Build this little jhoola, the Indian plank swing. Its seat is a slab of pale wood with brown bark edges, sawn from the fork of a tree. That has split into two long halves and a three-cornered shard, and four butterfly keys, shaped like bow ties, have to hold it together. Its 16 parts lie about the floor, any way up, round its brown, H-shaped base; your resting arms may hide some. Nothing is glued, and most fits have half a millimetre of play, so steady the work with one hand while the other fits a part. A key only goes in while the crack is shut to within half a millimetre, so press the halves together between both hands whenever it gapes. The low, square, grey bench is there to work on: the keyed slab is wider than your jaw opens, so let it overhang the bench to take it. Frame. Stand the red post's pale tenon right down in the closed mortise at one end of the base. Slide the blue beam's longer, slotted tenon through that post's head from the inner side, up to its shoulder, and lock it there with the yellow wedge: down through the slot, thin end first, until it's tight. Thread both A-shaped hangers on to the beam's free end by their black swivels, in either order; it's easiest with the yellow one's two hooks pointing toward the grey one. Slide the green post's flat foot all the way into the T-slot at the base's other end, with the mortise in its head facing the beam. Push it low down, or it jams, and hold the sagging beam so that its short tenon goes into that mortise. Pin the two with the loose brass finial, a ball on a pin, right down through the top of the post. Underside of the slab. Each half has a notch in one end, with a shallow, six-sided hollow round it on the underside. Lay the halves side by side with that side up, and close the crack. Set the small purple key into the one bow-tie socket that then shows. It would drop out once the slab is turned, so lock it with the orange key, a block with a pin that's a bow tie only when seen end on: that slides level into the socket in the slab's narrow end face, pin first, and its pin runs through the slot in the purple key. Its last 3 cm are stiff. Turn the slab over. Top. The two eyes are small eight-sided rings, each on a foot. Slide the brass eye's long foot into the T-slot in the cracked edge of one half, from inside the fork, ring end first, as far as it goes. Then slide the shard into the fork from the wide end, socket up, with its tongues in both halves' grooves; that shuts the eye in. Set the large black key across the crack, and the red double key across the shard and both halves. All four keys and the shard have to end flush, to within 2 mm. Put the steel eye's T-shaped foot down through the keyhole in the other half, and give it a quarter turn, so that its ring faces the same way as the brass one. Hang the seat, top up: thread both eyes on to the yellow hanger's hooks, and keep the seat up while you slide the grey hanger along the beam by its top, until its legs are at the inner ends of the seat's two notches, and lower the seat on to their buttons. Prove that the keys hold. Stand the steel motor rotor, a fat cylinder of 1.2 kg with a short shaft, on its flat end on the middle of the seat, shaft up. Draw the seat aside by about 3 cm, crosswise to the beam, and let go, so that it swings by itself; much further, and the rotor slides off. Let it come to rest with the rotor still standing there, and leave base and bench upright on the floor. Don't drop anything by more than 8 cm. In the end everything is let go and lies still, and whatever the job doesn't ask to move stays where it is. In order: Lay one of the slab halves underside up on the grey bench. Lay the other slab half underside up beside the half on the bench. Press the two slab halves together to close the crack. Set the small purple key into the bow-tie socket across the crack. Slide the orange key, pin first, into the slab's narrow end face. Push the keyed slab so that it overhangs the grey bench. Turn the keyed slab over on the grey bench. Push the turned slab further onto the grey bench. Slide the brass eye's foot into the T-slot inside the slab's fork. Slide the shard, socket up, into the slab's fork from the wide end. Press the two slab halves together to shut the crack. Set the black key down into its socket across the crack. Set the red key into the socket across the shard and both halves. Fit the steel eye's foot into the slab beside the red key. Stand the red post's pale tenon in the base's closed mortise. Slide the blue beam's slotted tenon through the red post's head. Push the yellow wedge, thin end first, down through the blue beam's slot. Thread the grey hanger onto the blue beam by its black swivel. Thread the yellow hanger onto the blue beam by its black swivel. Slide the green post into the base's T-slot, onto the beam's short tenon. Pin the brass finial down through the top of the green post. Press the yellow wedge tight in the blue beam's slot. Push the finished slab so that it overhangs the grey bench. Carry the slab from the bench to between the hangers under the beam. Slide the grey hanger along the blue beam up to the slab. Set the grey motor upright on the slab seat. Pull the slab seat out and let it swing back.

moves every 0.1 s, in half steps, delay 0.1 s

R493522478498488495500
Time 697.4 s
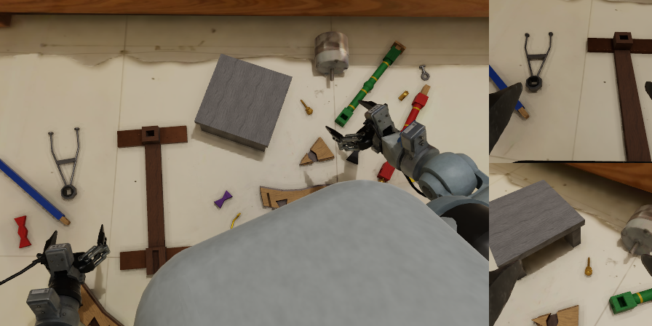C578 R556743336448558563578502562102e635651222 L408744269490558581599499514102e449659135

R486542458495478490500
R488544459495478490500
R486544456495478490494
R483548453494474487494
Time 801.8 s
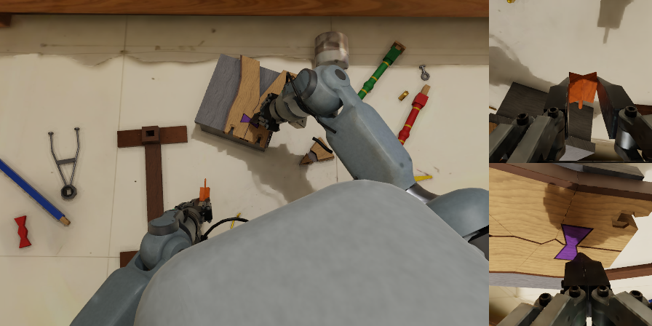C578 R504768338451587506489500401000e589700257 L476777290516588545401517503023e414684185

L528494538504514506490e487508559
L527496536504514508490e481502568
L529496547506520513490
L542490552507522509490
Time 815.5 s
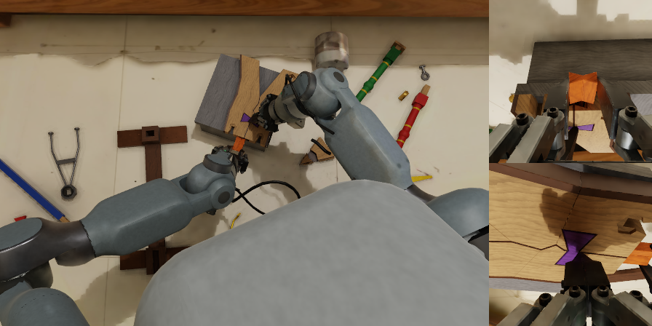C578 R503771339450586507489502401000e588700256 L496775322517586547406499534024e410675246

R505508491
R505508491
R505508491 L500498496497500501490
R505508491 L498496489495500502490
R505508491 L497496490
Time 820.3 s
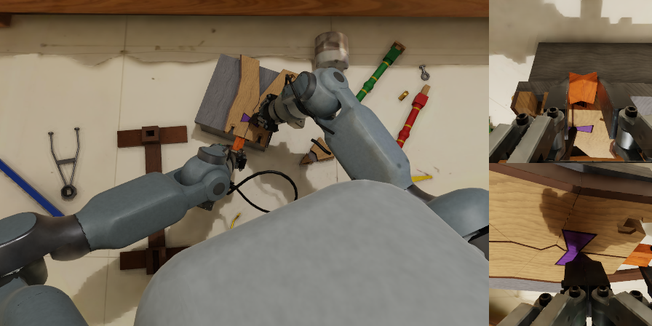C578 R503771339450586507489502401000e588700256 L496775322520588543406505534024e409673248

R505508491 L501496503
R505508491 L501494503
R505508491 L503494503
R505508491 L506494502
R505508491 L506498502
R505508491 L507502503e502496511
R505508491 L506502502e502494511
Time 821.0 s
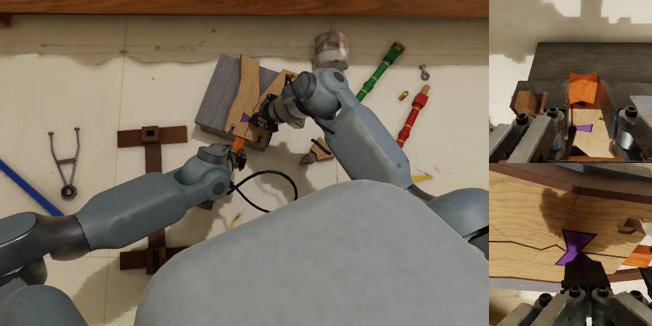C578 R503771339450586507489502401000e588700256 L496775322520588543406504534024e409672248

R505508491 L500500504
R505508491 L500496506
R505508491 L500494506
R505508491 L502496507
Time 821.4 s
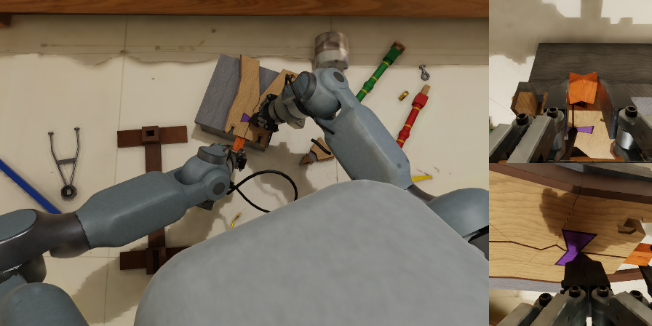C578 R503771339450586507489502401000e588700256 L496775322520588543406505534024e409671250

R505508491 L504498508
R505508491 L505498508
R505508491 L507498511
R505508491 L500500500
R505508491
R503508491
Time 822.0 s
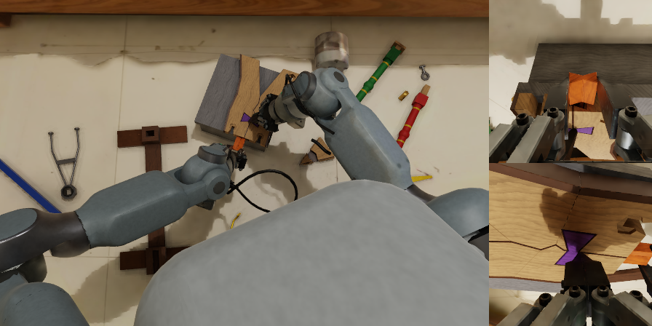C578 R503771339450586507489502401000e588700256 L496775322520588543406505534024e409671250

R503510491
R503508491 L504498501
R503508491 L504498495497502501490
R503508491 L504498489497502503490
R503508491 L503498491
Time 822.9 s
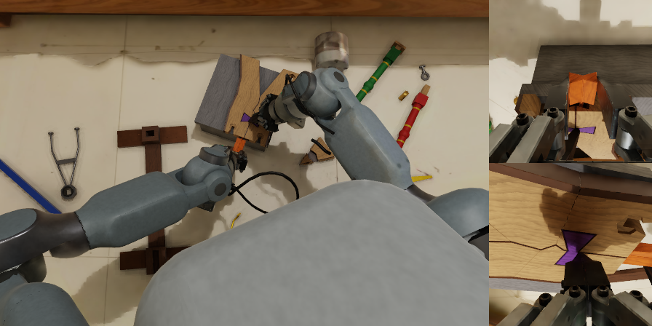C578 R503771339450586507489502401000e588700256 L496775320519589542406504535024e409671250

R503508491
R503508491
R503508491
R505508491
R503508491
R503508491 L502502501496500499490
R503508491
R503508491
R505508491
R505508491
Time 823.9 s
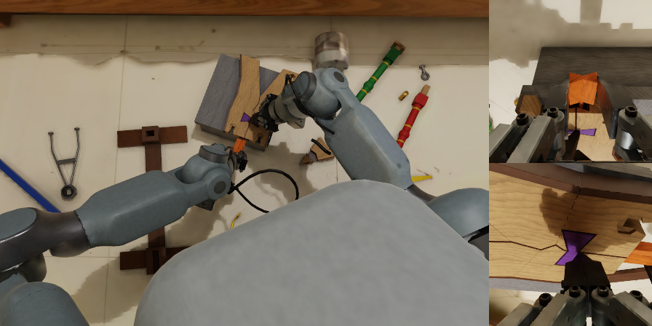C578 R503771339450586507489502401000e588700256 L496775320519589541406505535024e409671250

R503508491
R503508491
R503508491
R503508491
R503508491
R505508491
R503508491
R503508491
R503508491
R503508491
R503508491
R503508491
R503508491
R503508491
R503508491 L501500503
R505508491 L502500505
R503508491 L502500505
R503508491 L502500505
R503508491 L501498503
R503508491 L501496503
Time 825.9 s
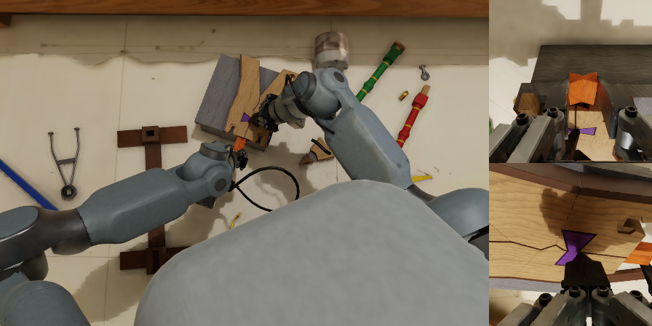C578 R503771339450586507489502401000e588700256 L497775321519589540406505535024e410671251

R505508491 L502498501e500490513
R503508491 L504500501e501490513
R503508491 L501500503
R505508491 L499502502
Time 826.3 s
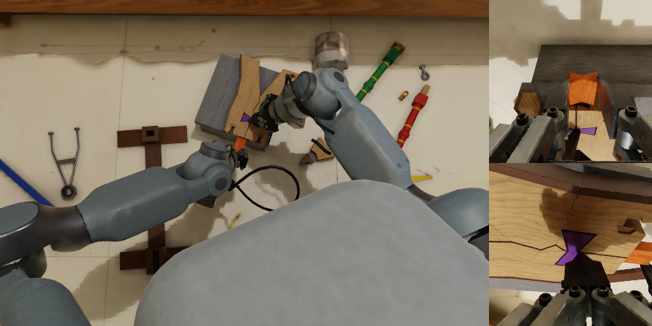C578 R503771339450586507489502401000e588700256 L497775321520590540406505535024e410670252

R503508491 L499500504
R503508491 L499498504
R503508491 L499496504
R503508491 L500494504
R503508491 L501496503
R505508491 L503498503
R505508491 L503500503
R503508491 L503500503
R503508491 L500500504e501492509
R503508491 L498498506e498490510
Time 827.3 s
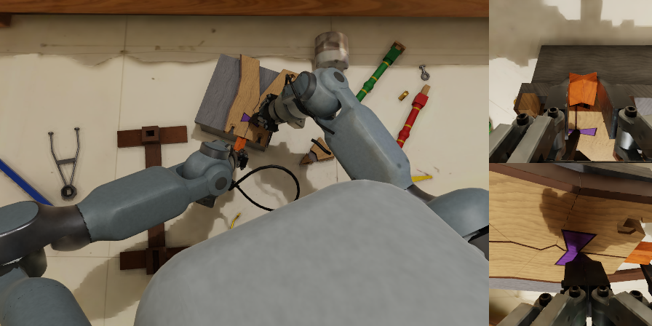C578 R503771339450586507489502401000e588700256 L497775321519590540406505535023e410670253

R503508491 L500500500
R503508491
R505508491
R505508491
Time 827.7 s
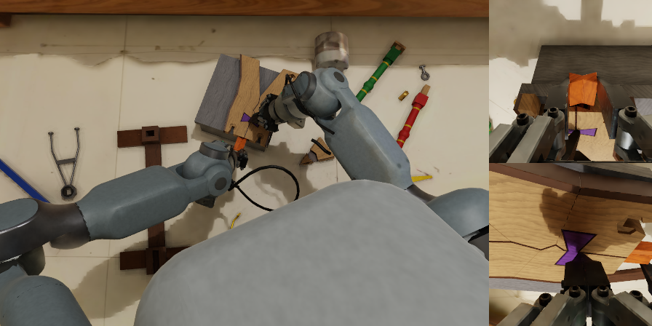C578 R503771339450586507489502401000e588700256 L497775321520590540406505535023e409669254

R503508491
R503508491 L497498497497500501490
R503508491 L493498491497502503490
R503508491 L495498492
R503508491 L498498495
R503508491
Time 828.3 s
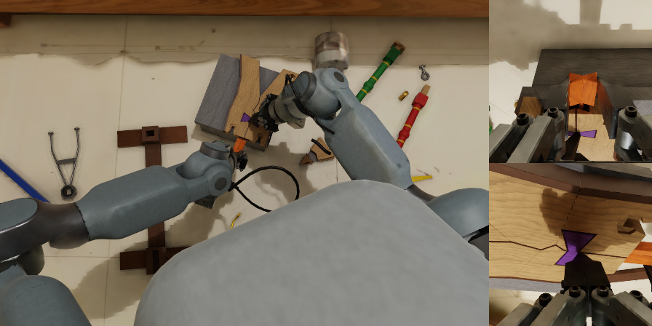C578 R503771339450586507489502401000e588700256 L496775320519590539407504535023e409669254

R505508491
R503508491
R503508491
R503508491
R503508491
R503508491
R505508491
R505508491 L499500502499500502490
R503508491
R503508491 L503498503
R503508491
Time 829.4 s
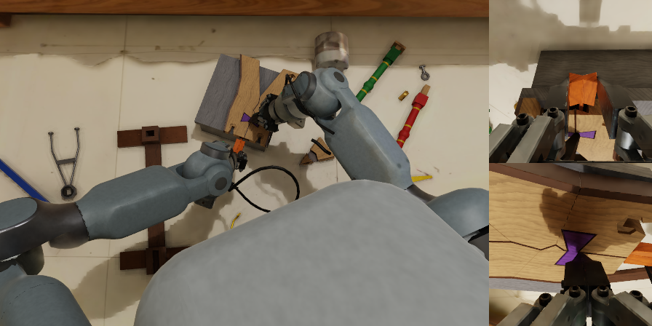C578 R503771339450586507489502401000e588700256 L496775320518591538407504536023e409668254

R503508491
R503508491
R505508491
R505508491
R503508491
R503508491
R503508491
R503508491
R505508491
R505508491
R503508491
R503508491
R503508491
R503508491
R505508491
R505508491 L501500503
R503508491 L502500507
R503508491 L502500507
R503508491 L500500504
R503508491 L502500501
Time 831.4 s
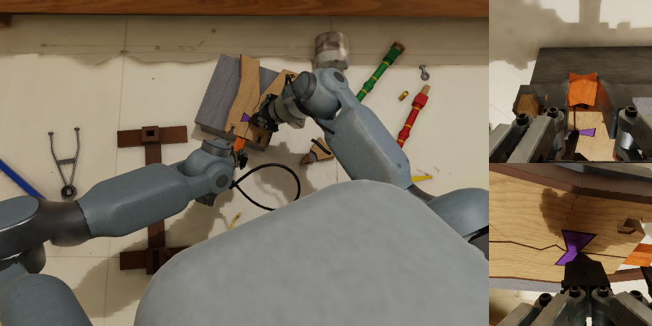C578 R503771339450586507489502401000e588700256 L496775321518591538407503535024e410668255

R505508491 L504500501
R505508491 L501500503e502492511
R503508491 Le500490513
R503508491 L497500503
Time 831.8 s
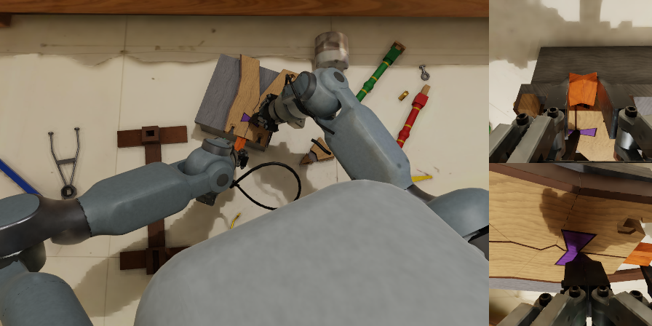C578 R503771339450586507489502401000e588700256 L496775321518591538407504535024e410668255

R503508491 L497498501
R503508491 L499496502
R503508491 L502496501
R505508491 L504498501
R505508491 L504502501
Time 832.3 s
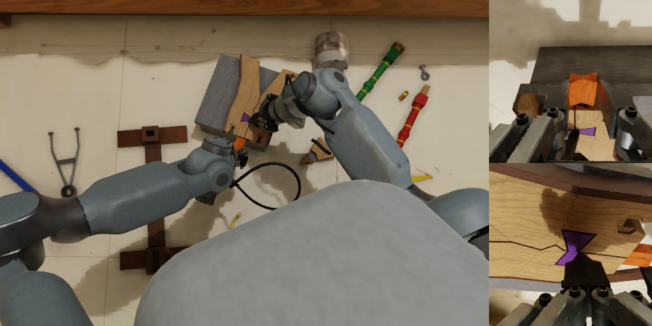C578 R503771339450586507489502401000e588700256 L496774321518591538407503535024e410667256

R503508491 L502502501
R503508491 L499502502
R503508491 L499500504
R503508491 L496498505
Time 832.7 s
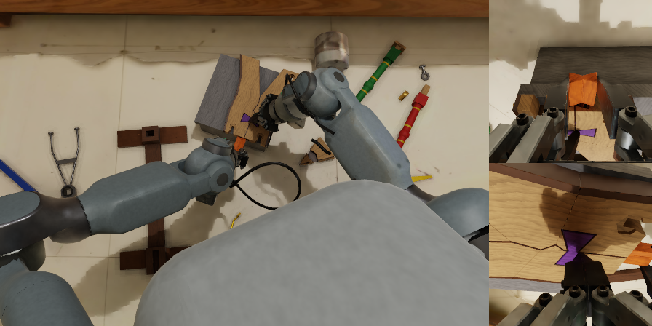C578 R503771339450586507489502401000e588700256 L496775321518591538407504535024e410667256

R505508491 L499494504
R505508491 L501492503
R503508491 L503496503e502490511
R503508491 L506498502e504492512
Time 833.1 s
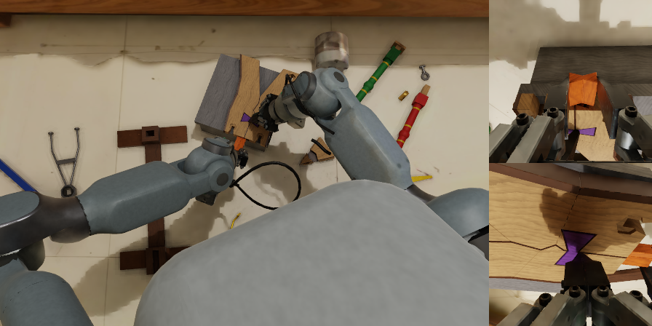C578 R503771339450586507489502401000e588700256 L496774321518591538407504535024e410667256

R503508491 L503502503
R503508491 L501506503
R505508491 L498502506
R503508491 L495498507
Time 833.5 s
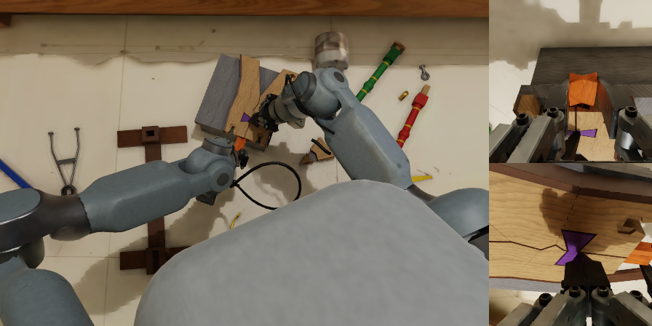C578 R503771339450586507489502401000e588700256 L496775321518591538407504536024e410666257

R503508491 L500500500
R505508491
R505508491
R503508491
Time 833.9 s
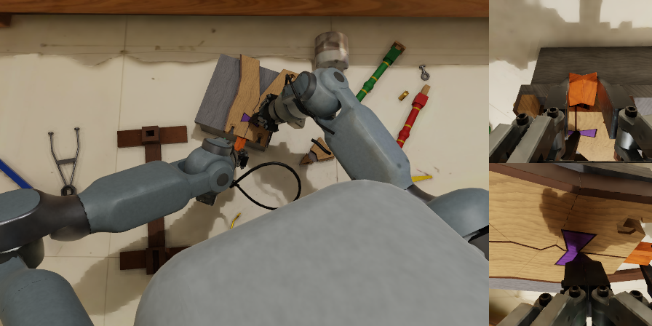C578 R503771339450586507489502401000e588700256 L496775321518591538407504535024e410666257

R503508491
R503508491
R503508491
R503508491 L498500495
R505508491 L495500490498500499490
R505508491 L494502487
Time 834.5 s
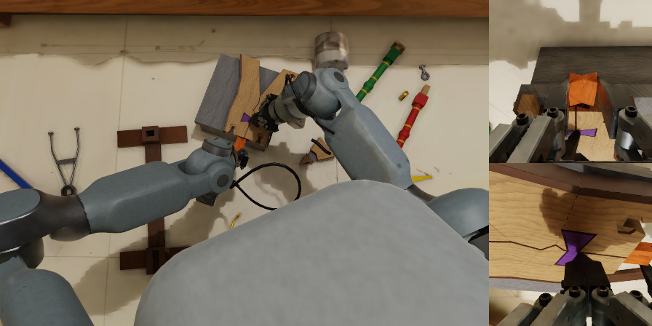C578 R503771339450586507489502401000e588700256 L496775321518591538407504535024e410666257

R503508491 L497502490
R503508491 L500502494
R503508491 L500502496
R503508491 L500502496
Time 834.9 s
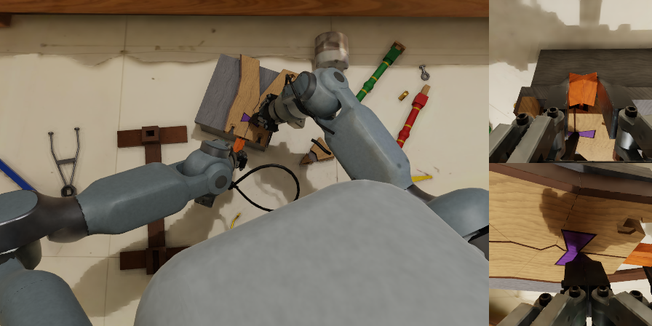C578 R503771339450586507489502401000e588700256 L496775320518591538407504535024e409666257

R505508491 L500502496
R505508491 L500502496
R503508491
R503508491
R503508491
R503508491
R505508491 L501500498498500499490
R505508491 L503502499497500497490
R503508491
R503508491
R503508491
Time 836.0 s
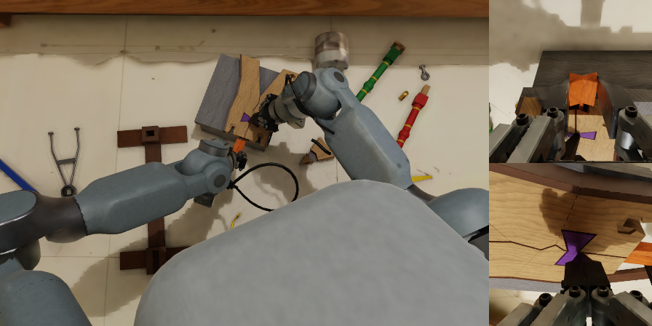C578 R503771339450586507489502401000e588700256 L496775320519591537407506535024e409666257

R503508491
R505508491
R505508491
R503508491
R503508491
R503508491
R503508491
R505508491
R505508491
R503508491
R503508491
R503508491
R503508491
R505508491
R503508491
R503508491 L501500503499498502490
R503508491 L502500505
R503508491 L504502508
R505508491 L502502505
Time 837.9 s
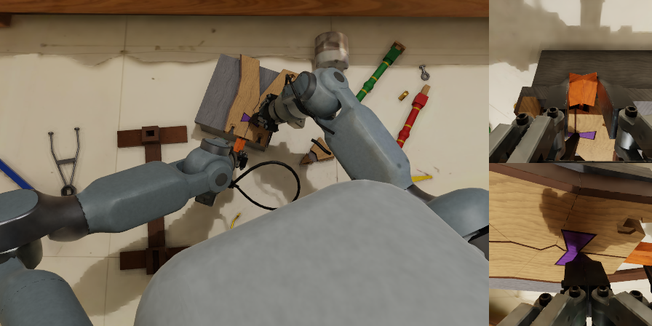C578 R503771339450586507489502401000e588700256 L496775321518591537406505535024e410666257

R505508491 L500500504
R503508491
R503508491 L501498503
R503508491
R503508491 L501498503
R505508491 L504498501
R505508491 L504500501
R503508491 L504502501
R503508491 L501502503
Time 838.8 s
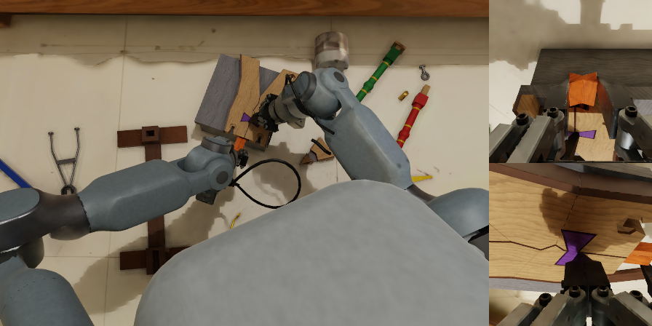C578 R503771339450586507489502401000e588700256 L496775321518591537406505534024e410666257

R503508491 L499502502
R503508491 L497498501
R505508491 L497496501
R505508491 L500496500
R503508491 L502496501
R503508491 L504500501
R503508491 L504502501
R503508491 L501504503
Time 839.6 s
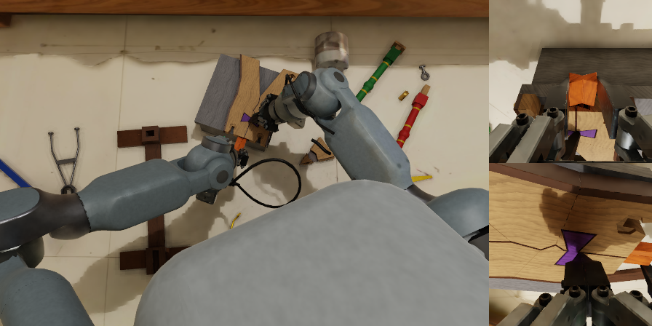C578 R503771339450586507489502401000e588700256 L497775321519591536406505535024e410666258

R505508491 L497504503
R505508491 L494502504
R503508491 L492498505
R503508491 L496494505
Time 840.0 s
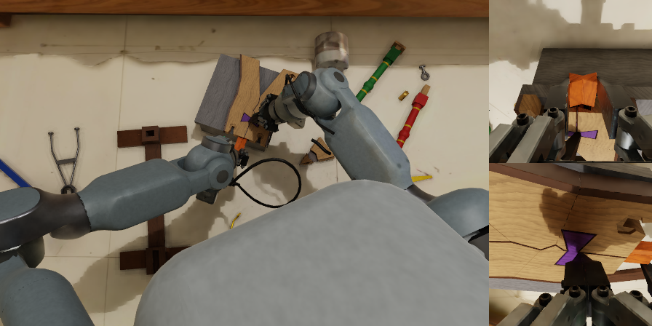C578 R503771339450586507489502401000e588700256 L497775321519591536406506535023e410666258

R503508491 L499492502
R503508491 L504496501
R505508491 L508500501
R505508491 L504506501
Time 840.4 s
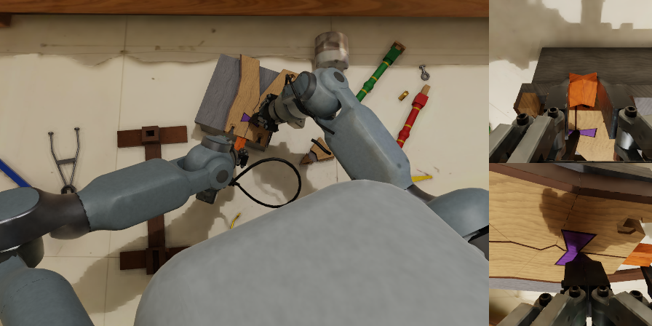C578 R503771339450586507489502401000e588700256 L497774321518591536406505535023e410666258

R503508491 L501508503
R503508491 L498504506
R503508491 L500500500
R503508491 L500500500
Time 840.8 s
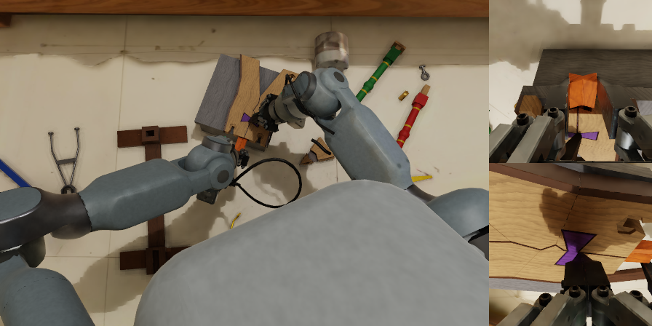C578 R503771339450586507489502401000e588700256 L497775321519591536406506535023e411666258

R503508491
R505508491
R505508491
R503508491 L495500496497502503490
R503508491 L490498492493502506490
R503508491 L493498491493502506490
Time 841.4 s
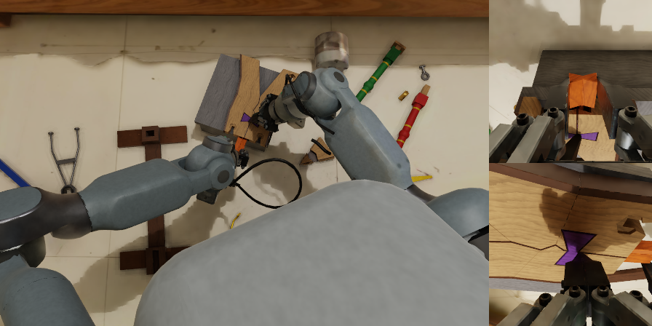C578 R503771339450586507489502401000e588700256 L496775321517592535406504535023e411666258

R503508491 L499498497
R505508491
R505508491
R503508491
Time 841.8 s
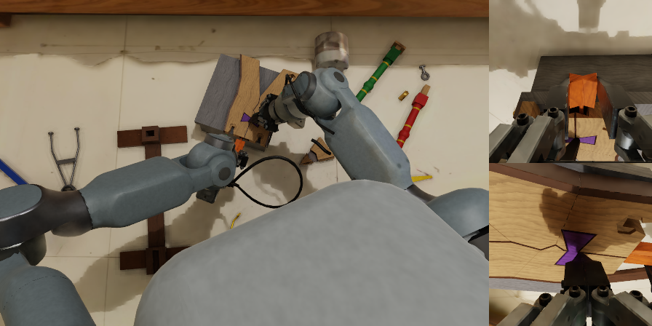C578 R503771339450586507489502401000e588700256 L496775320516593533407503536023e411666259

R503508491
R505508491
R503508491
R503508491
R505508491
R503508491 L499500502499498502490
R503508491
R505508491
R503508491
R503508491
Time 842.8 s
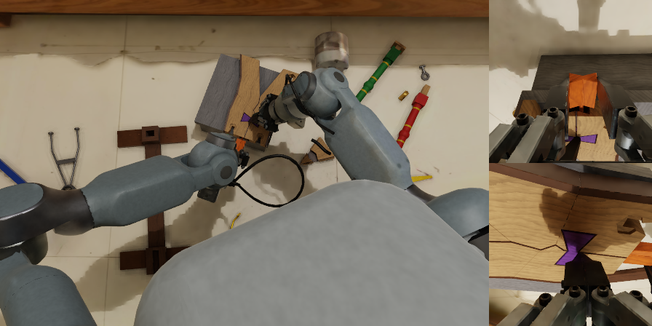C578 R503771339450586507489502401000e588700256 L496775320515593533406503535024e412666259

R503508491
R503508491
R505508491
R505508491
R503508491
R503508491
R505508491
R503508491
R503508491
R505508491
R505508491
R503508491
R503508491
R505508491
R503508491
R503508491 L501500503
R505508491 L502500505
R505508491 L504498506
R503508491 L502498505
R503508491 L502498505e503488514
R505508491 L500496504e503486516
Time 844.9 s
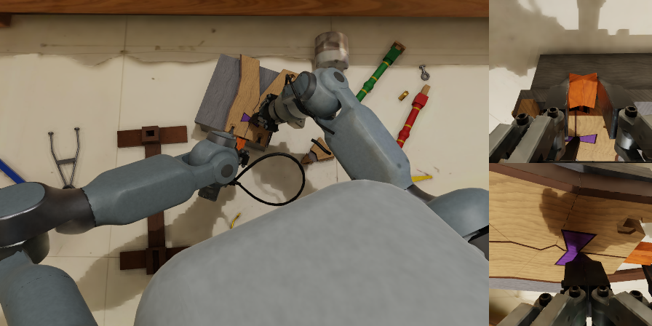C578 R503771339450586507489502401000e588700256 L496775321515593532406503535024e412666260

R505508491 L500498504
R503508491
R503508491 L502502501
R505508491
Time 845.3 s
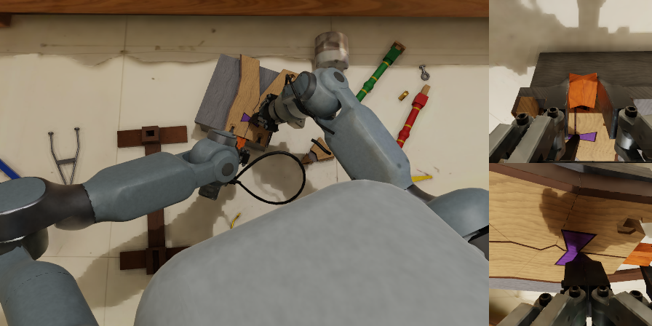C578 R503771339450586507489502401000e588700256 L496775321515593532406503535024e412664262

R503508491 L499502502
R503508491 L497500503
R505508491 L497496501
R505508491 L499494502e500488511
R503508491 L502496501e502488511
R503508491 L504498500
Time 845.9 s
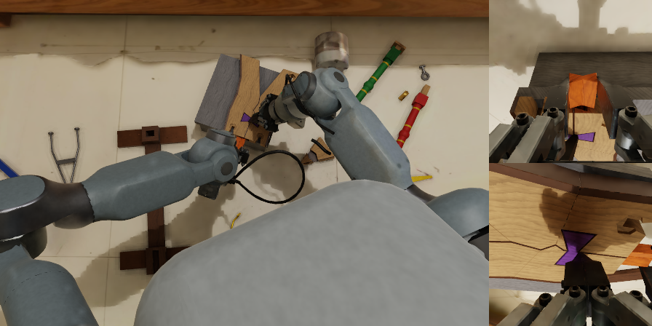C578 R503771339450586507489502401000e588700256 L496775321515593532406503534024e412664262

R505508491 L506502500
R505508491 L504504501
R503508491 L499502504
R503508491 L494500504
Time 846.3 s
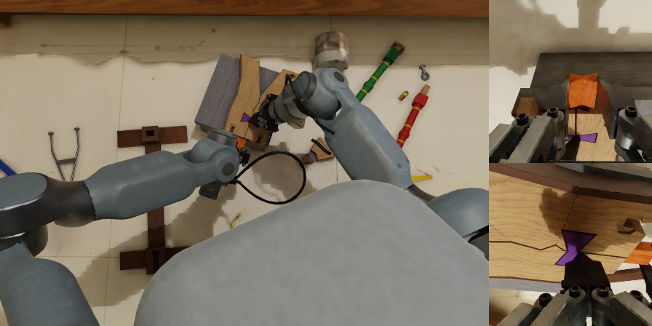C578 R503771339450586507489502401000e588700256 L496775321515593532406503535024e413663263

R505508491 L494498504
R503508491 L496494505
R503508491 L499492502
R503508491 L504494501
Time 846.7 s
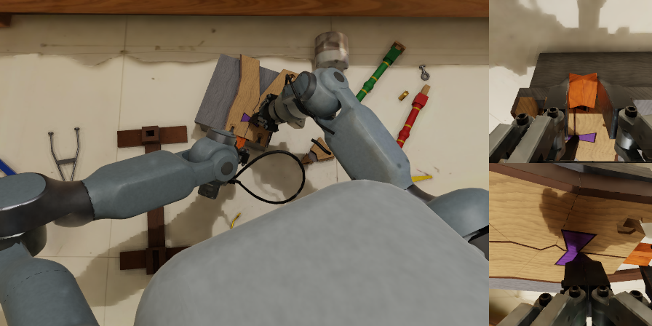C578 R503771339450586507489502401000e588700256 L496775321515594532406503535024e413663263

R505508491 L506500500
R505508491 L506504500
R503508491 L503506503
R503508491 L496506505
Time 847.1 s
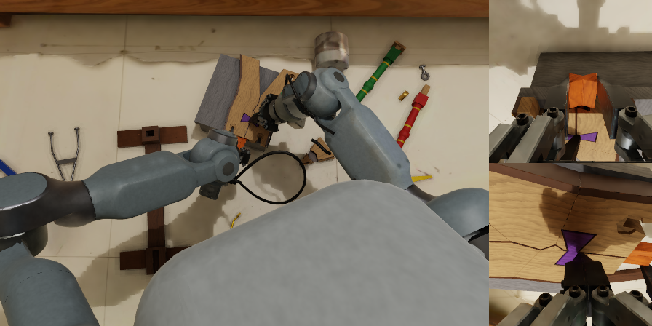C578 R503771339450586507489502401000e588700256 L497775321515594532406503535024e413663263

R505508491 L493500506
R505508491 L500500500
R503508491
R503508491
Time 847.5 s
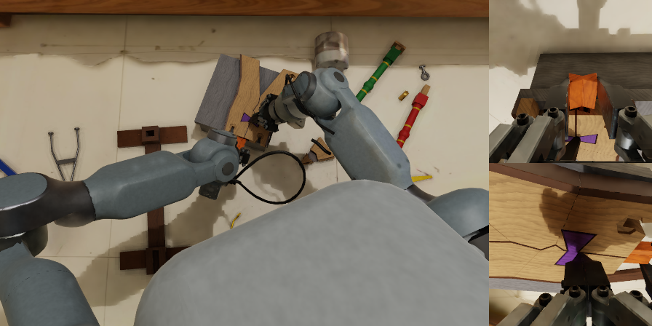C578 R503771339450586507489502401000e588700256 L496775321515594532406503535023e413663263

R505508491
R505508491
R503508491 L504496495
R503508491 L507494492
R505508491 L505494491
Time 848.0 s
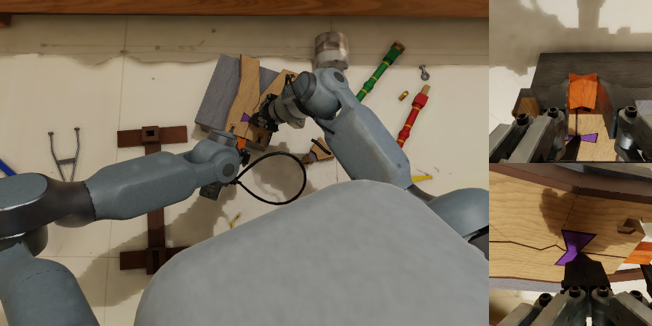C578 R503771339450586507489502401000e588700256 L497775321515593533406502535023e413663263

R503508491 L504498495
R503508491 L506498496
R505508491 L505498498
R505508491 L505498498
R503508491 L505498498
R503508491 L505498498
R505508491 L505498498
R505508491 L503498497
R503508491 L505498498490500498490
R503508491 L506500496482498497490
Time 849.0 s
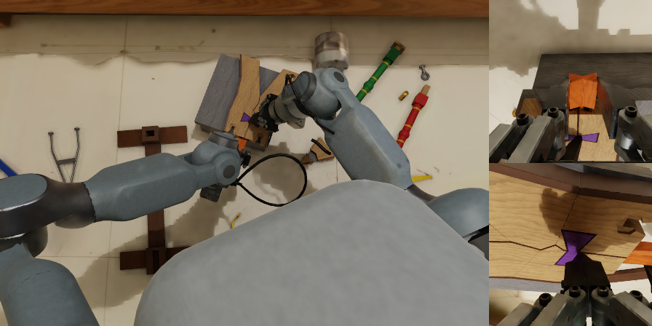C578 R503771339450586507489502401000e588700256 L498775319515594531406504535023e413663263

R505508491 L495498513490496498490
R505508491 L484502513
R503508491 L485504505
R503508491 L488504504
